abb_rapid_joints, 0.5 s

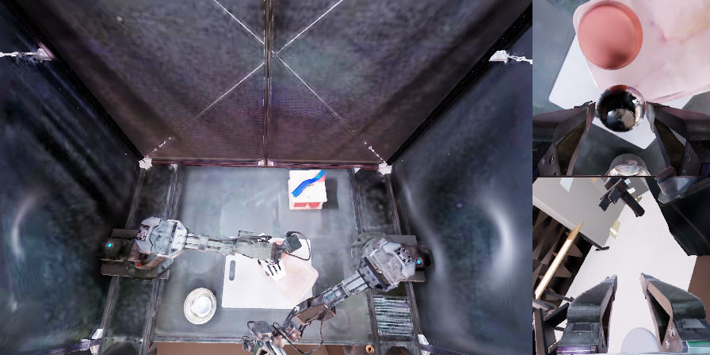R joints 31 21 16 -32 -29 70, -368 22 189, -72 67 -21, 59 42 -69, 26. L joints -4 27 -24 3 89 -36, -40 -5 174, 5 3 -100, -86 -50 -6, 50. Camera -164 3 1142, 42 -1 -91, 1 -100 1
T_ROB_R: MoveAbsJ [31.1,20.8,16.1,-32.2,-29.4,69.9], vmax, fine, tool0;
T_ROB_R: g_MoveTo 25.7;
T_ROB_L: MoveAbsJ [-3.7,26.7,-23.7,2.7,89.3,-36.5], vmax, fine, tool0;
T_ROB_L: g_MoveTo 50.3;

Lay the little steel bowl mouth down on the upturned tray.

T_ROB_R: MoveAbsJ [30.6,21.5,10.6,-47.8,-23.8,83.4], vmax, fine, tool0;
T_ROB_R: g_MoveTo 25.9;
T_ROB_L: MoveAbsJ [-3.7,26.6,-20.5,2.3,85.4,-36.7], vmax, fine, tool0;
T_ROB_L: g_MoveTo 9.8;
